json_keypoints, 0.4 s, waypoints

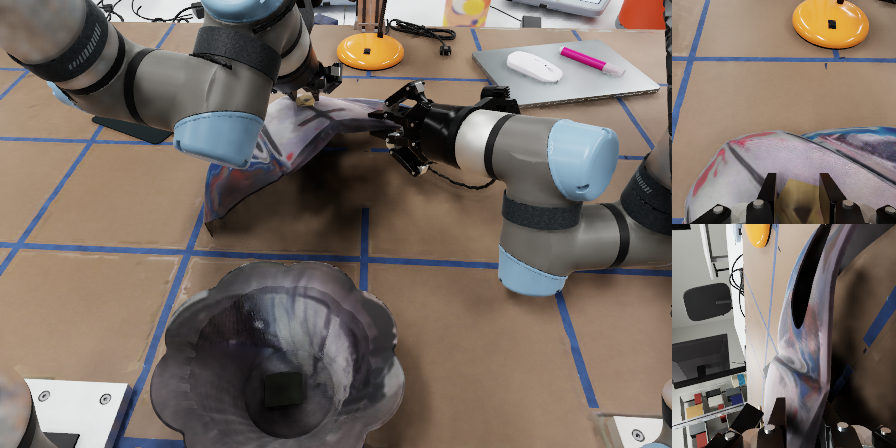R 506 -14 87, 67 66 -34, -33 -15 -93, 22. L 553 99 107, 66 -8 -74, -5 -100 6, 30. Camera -68 11 481, 68 5 -73, 6 -100 -1
{"right": {"points": [425.9, -92.9, 127.9, 513.2, -10.9, 106.0, 499.4, -17.2, 67.1]}, "left": {"points": [473.0, 108.3, 196.3, 551.3, 73.9, 108.4, 553.9, 124.1, 105.5]}}

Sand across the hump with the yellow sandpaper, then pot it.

{"right": {"points": [425.8, -92.9, 128.0, 509.6, -12.5, 96.1, 502.9, -15.5, 77.1]}, "left": {"points": [492.6, 81.9, 199.1, 563.7, 73.0, 102.3, 564.4, 93.7, 103.2]}}
